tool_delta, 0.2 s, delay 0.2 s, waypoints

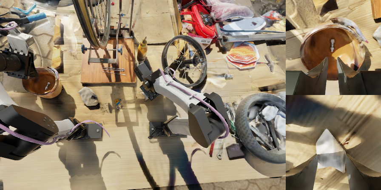R 121 719 211, 25 94 22, 64 1 -77, 48. L -388 561 232, 10 90 41, 97 0 -23, 16. Camera 712, 12 96 26, 99 -12 0

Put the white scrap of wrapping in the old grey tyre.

R511494472504500501486 L500500500499500501499
